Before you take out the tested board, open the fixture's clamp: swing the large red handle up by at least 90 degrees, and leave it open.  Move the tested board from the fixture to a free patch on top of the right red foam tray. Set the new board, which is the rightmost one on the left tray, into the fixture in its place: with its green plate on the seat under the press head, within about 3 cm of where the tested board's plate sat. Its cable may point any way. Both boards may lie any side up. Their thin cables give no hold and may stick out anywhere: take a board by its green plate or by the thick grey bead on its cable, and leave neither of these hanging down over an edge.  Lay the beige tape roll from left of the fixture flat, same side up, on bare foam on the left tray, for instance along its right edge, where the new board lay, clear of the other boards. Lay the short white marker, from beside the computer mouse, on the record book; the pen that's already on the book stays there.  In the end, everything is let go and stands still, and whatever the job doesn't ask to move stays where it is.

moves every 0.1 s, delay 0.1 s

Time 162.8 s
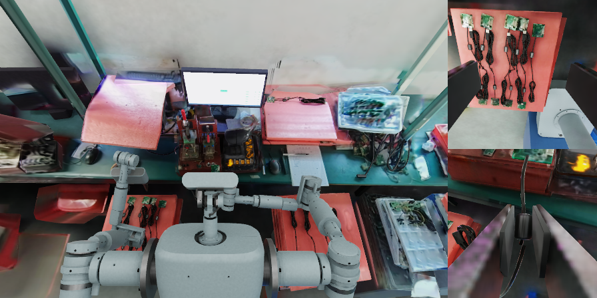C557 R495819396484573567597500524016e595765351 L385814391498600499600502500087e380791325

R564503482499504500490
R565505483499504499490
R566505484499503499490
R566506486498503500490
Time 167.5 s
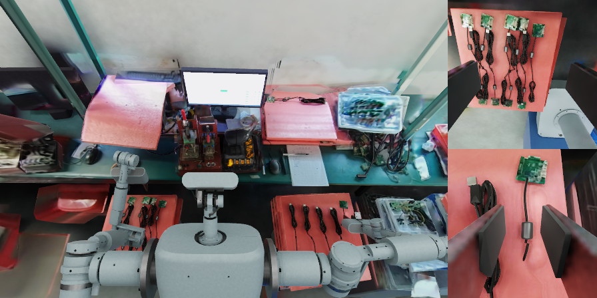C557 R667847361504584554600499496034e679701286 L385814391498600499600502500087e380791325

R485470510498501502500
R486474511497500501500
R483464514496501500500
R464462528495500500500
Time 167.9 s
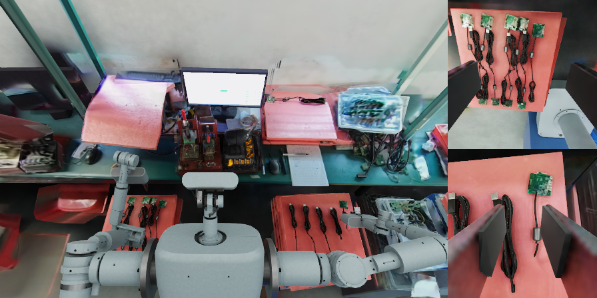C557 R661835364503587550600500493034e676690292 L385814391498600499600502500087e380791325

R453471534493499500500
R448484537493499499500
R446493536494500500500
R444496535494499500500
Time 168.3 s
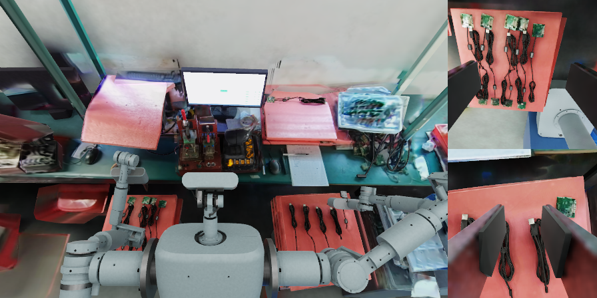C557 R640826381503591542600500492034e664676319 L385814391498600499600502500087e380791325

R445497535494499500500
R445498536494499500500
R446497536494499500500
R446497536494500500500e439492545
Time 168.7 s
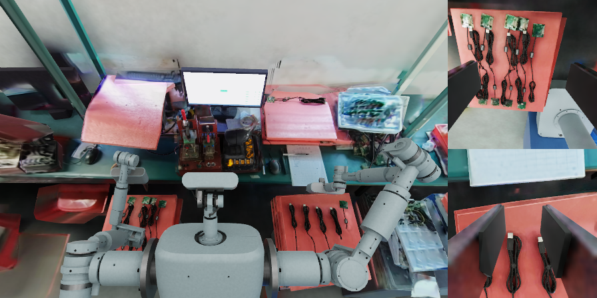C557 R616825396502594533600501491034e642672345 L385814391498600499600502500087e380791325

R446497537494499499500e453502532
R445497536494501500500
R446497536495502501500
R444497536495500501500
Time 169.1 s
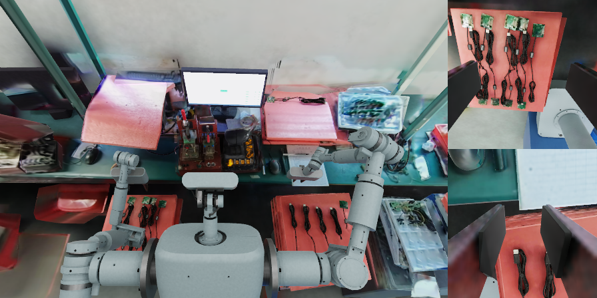C557 R594824412503597524600499491034e624674359 L385814391498600499600502500087e380791325

R445497536494500501500e479530519
R446504535494501501500e476538520
R443511534494501501500
R455522528497500500500
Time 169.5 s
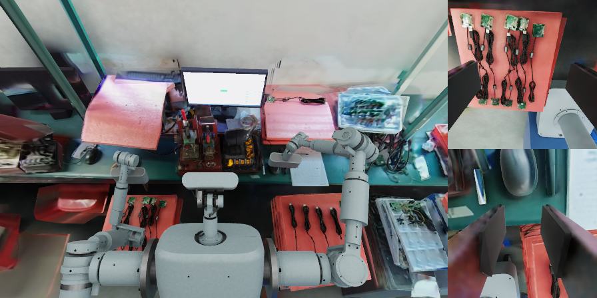C557 R572825427503599515599498490034e613687367 L385814391498600499600502500087e380791325

R462530523
R476525512
R487517506e491522503
R494509501e498513501
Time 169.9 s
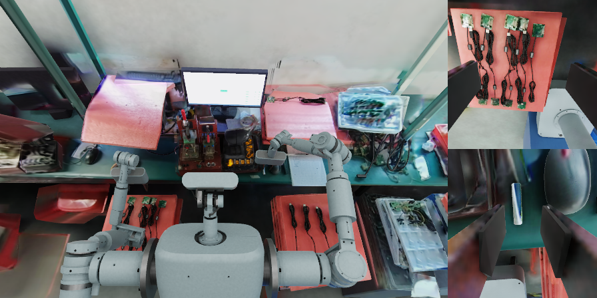C557 R559835434502599514600499490034e602700372 L385814391498600499600502500087e380791325

R497502500
hold
hold
R501505503500499501500
R502511506500497501500
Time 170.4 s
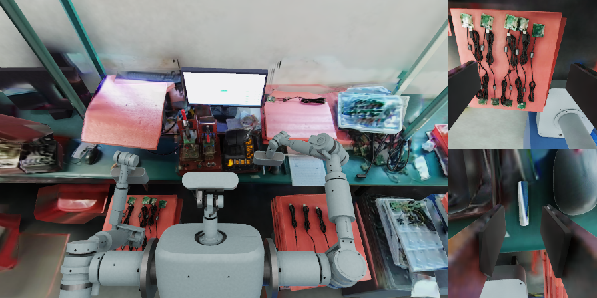C557 R559836435502599515600500491034e602703372 L385814391498600499600502500087e380791325

R502514505499497500500
R502514503499497500500
R500513502
R500512500
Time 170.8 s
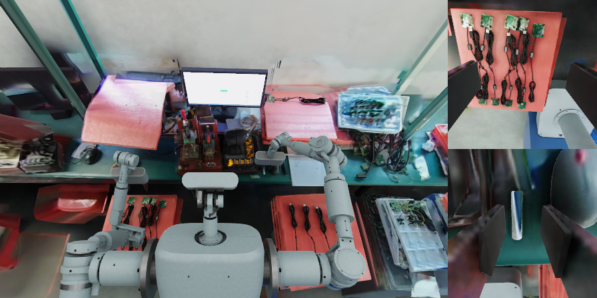C557 R561842436501599514600499495034e602708372 L385814391498600499600502500087e380791325

R500510500
R500509500
R499506500
R499504500
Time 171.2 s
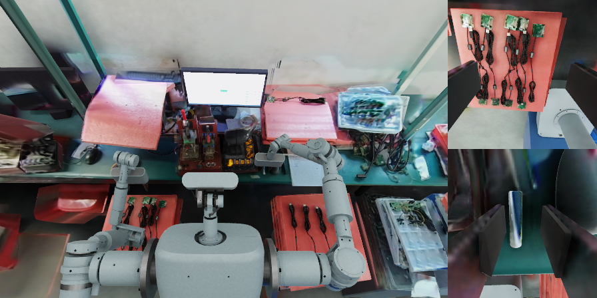C557 R561846436501599514600499495034e601712372 L385814391498600499600502500087e380791325

hold
hold
hold
hold
R501500500500500500466
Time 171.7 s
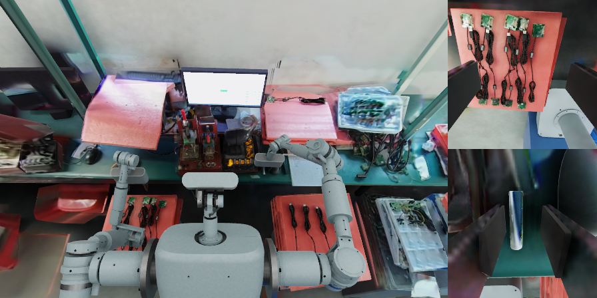C557 R561846436501599514600499495034e601712372 L385814391498600499600502500087e380791325

R500500500500500500466
R500500500500500500484
R500500499500500500489
R500500500500500500489
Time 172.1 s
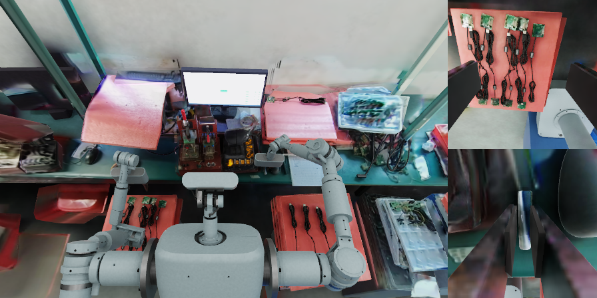C557 R561846436501599514600500495012e601711372 L385814391498600499600502500087e380791325

R500500500500500500489
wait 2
R500493500
R500487500
R503471501
R505458501
R527465500
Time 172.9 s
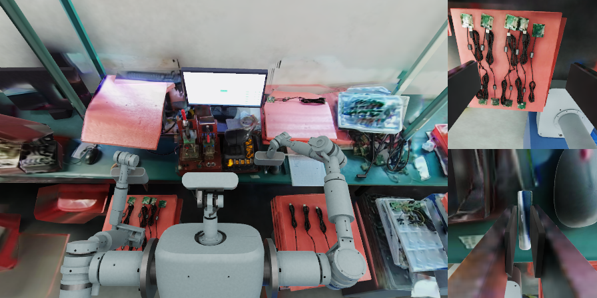C557 R561835436501599513600499496012e606705371 L385814391498600499600502500087e380791325

R548475501e545484487
R558487499e549495484
R563496500
R562500499
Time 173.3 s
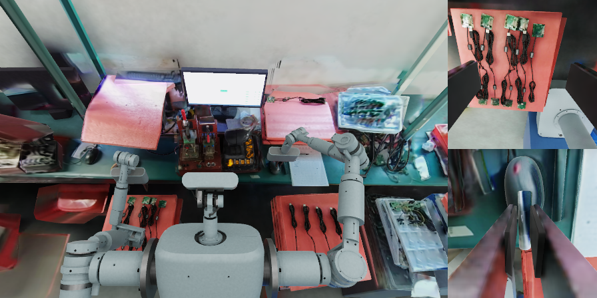C557 R584829435501599513600500496012e621700365 L385814391498600499600502500087e380791325

R562500498
R563502498
R563504498e537514478
R544519498e524525485
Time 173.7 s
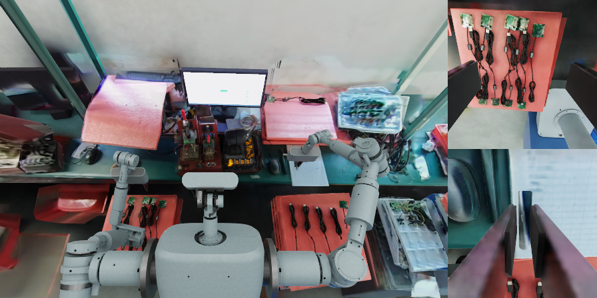C557 R610829434501599513600500496012e634702359 L385814391498600499600502500087e380791325

R523534499
R509531497
R502521498
R500514499
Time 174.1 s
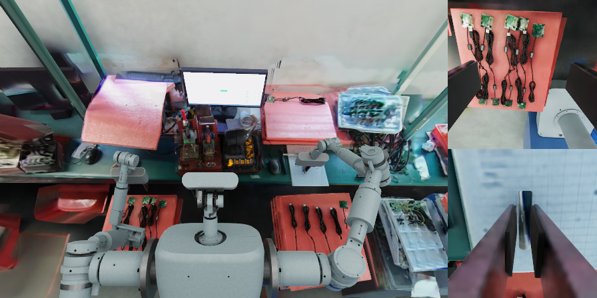C557 R618841434501599514600499495012e639711356 L385814391498600499600502500087e380791325

R500510499
R500506500
R500504500
hold
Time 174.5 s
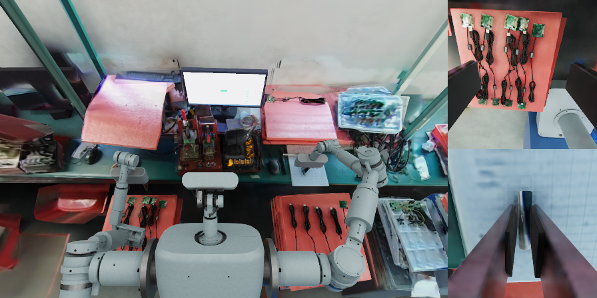C557 R618844434501599514600499495012e638713356 L385814391498600499600502500087e380791325

hold
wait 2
R500500500500500500522
R500500500500500500522
R500500500500500500511
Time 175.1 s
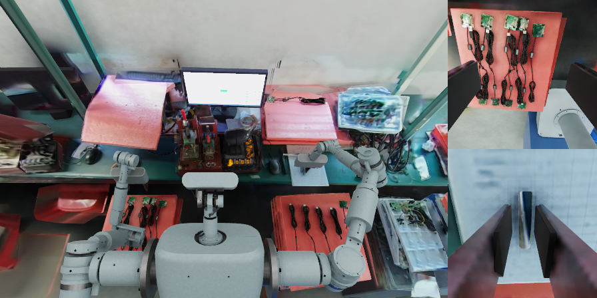C557 R618844434501599514600499495033e637713356 L385814391498600499600502500087e380791325

hold
hold
hold
R500492500 L500508498502500500460
R499484499 L501516496503501500460
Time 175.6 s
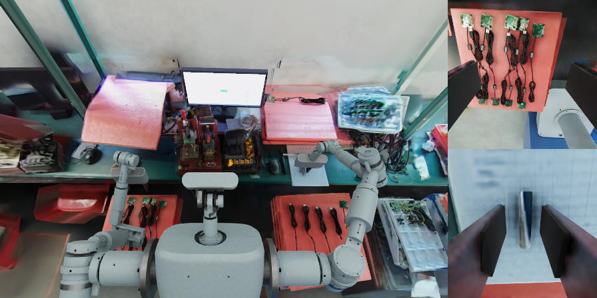C557 R618843433501599513600499496033e638711356 L385815391499600500600501501070e380793321

R501466496 L504534490506502499464
R503451492 L506549485510502499482
R507447479 L507562478510502500493
R511448465e537463464 L507567475510503500500
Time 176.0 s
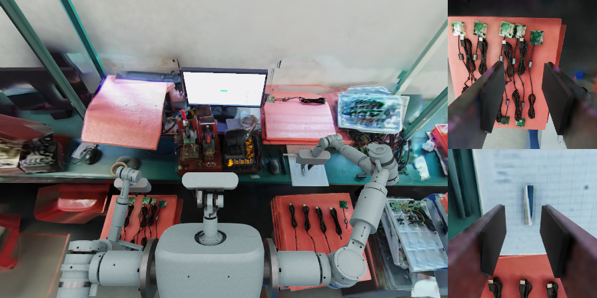C557 R617826428500599513600500495033e645700350 L387833387500599515600501498036e378799300

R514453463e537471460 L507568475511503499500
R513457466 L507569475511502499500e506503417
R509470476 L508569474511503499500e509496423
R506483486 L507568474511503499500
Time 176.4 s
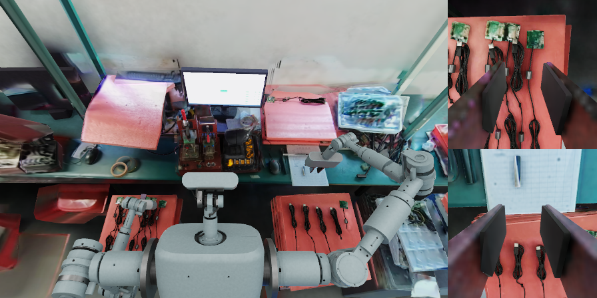C557 R622808414501599513600500495033e656689337 L391861380503593535600500493035e379802269

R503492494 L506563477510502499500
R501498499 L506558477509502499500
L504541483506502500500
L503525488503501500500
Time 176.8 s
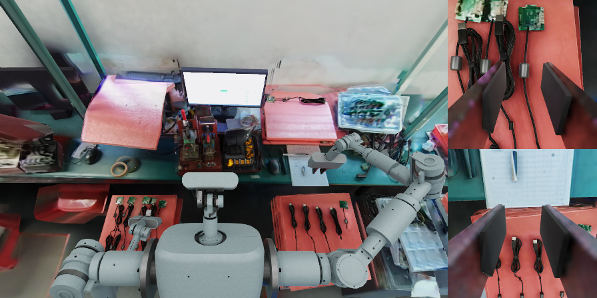C557 R623807412501599513600500495033e658686334 L393885371505588547599500490035e380798250

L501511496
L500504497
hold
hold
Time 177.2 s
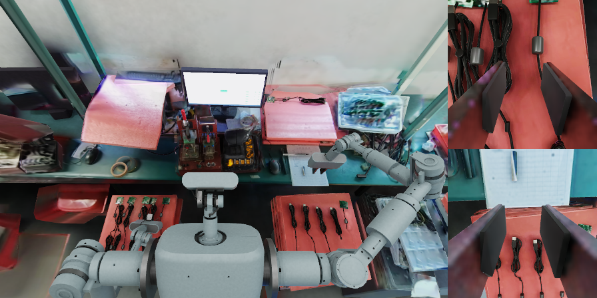C557 R623807412501599513600500495033e658686334 L393887372505587550599500490035e381798248

hold
L505500504
L509500509
L514503515500499500500
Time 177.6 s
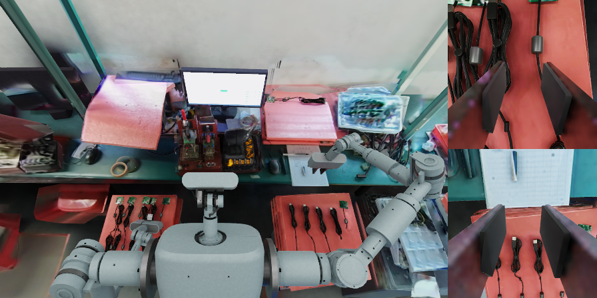C557 R623807412501599513600500495033e658686334 L395887373505587549599500490035e383798249

L516505520
L511509519
L505513516
L502513511
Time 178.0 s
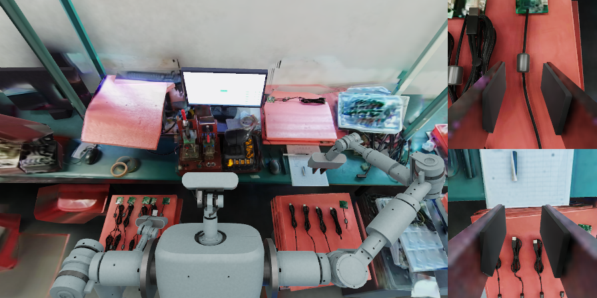C557 R623807412501599513600500495033e658686334 L400891380505587549600500490035e387801256

L501511508
L500509505
L500507504
L500505502
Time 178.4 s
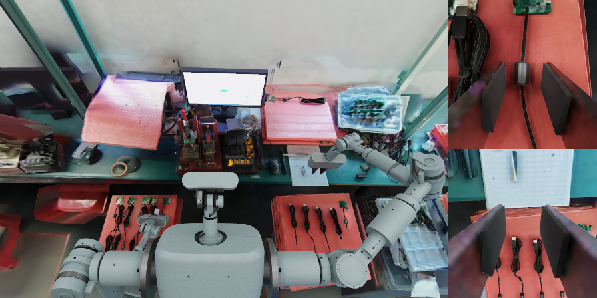C557 R623807412501599513600500495033e658686334 L400895383505587549600500490035e388802260

L500503501
hold
hold
hold
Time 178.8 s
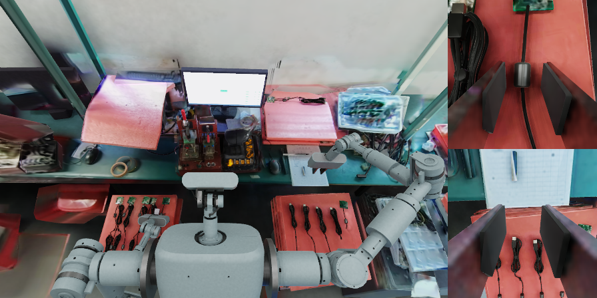C557 R623807412501599513600500495033e658686334 L400896383505587549600500491035e388802260

hold
L500500500500500500465
L500500500500500500465
L500500500500500500483
L500500500500500500485
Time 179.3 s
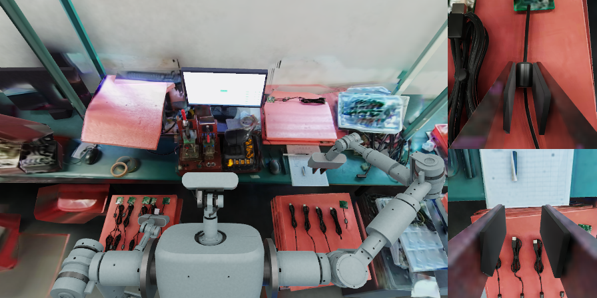C557 R623807412501599513600500495033e658686334 L400896383505587549600500491016e388802260

L500500500500500500485
L500500500500500500485
L500493499
L501486497500499500490
L508477495500498500490
L515470493500498500490
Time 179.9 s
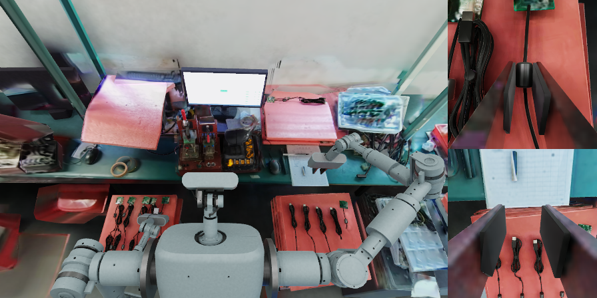C557 R623807412501599513600500495033e658686334 L400890382503587549600501492016e391801258

L529463491500497500490
L540458490500496500490
L544454493501496499490e520497492
L542452495500496499490e509499498
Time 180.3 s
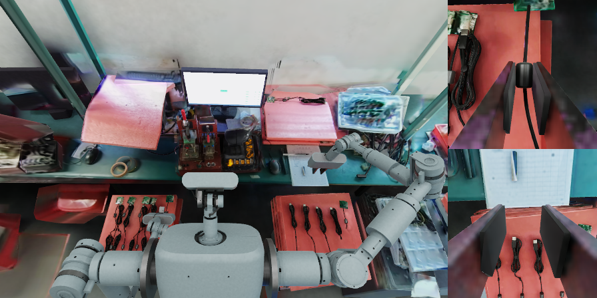C557 R623807412501599513600500495033e658686334 L415872378500587549600501498016e403800254

L542450499500498499490
L541448502501497499490
L539448503501496499490e518502517
L537447505500496500490e510505527
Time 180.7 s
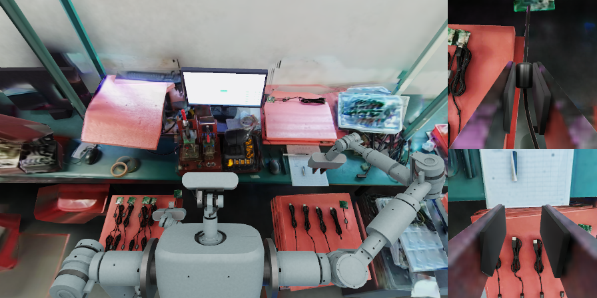C557 R623807412501599513600500495033e658686334 L432851377498588548600500504016e413799257

L538446511501497500490
L537447515502495499490
L535450523503493500490e523499548
L533451530503492500490e516499559
